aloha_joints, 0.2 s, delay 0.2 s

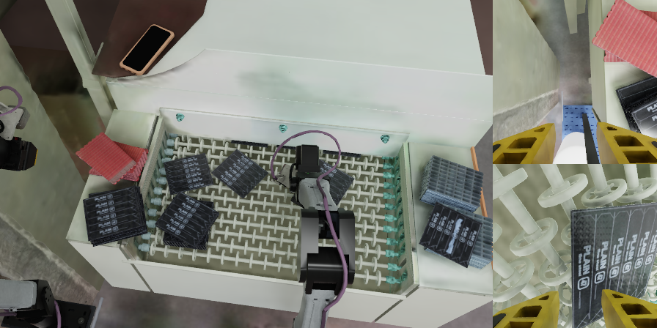R joints 6 109 67 -24 14 -63, 425 -303 153, 42 -19 -89, 81 -36 46, 30. L joints 14 77 97 -83 6 12, 273 361 418, 44 1 -90, 0 -100 -1, 29. Camera -147 -201 1213, 51 8 -86, 15 -99 0
[0.238, 1.348, 1.687, -1.456, 0.097, 0.215, 0.31, 0.110, 1.905, 1.166, -0.412, 0.246, -1.091, 0.32]

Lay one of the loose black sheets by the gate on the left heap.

[0.238, 1.348, 1.687, -1.456, 0.097, 0.215, 0.31, 0.148, 1.983, 1.221, -0.409, 0.270, -1.027, 0.27]
